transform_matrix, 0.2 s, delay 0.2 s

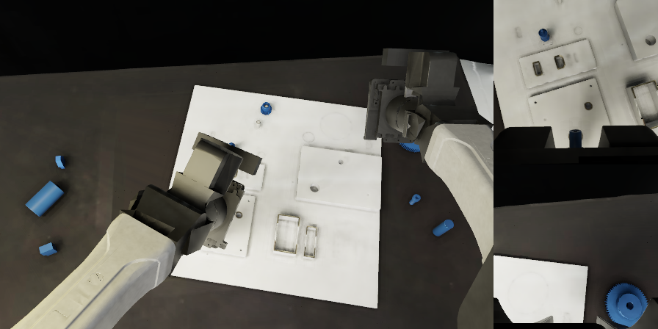R 522 -297 57, 63 -6 -77, -10 -99 -1, 51. L 355 21 63, 39 -22 -89, -49 -87 0, 11. Camera 154 -14 735, 42 -4 -91, -7 -100 1
right matrix: 0.770 -0.103 0.629 0.522 -0.084 -0.995 -0.060 -0.297 0.632 -0.007 -0.775 0.057; gripper: 0.051
left matrix: 0.779 -0.488 0.394 0.355 -0.436 -0.873 -0.220 0.021 0.451 0.000 -0.893 0.063; gripper: 0.011

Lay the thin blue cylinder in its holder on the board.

right matrix: 0.727 -0.206 0.655 0.502 -0.154 -0.979 -0.136 -0.354 0.669 -0.002 -0.743 0.073; gripper: 0.050
left matrix: 0.822 -0.368 0.434 0.351 -0.326 -0.930 -0.172 -0.039 0.467 0.000 -0.884 0.071; gripper: 0.004
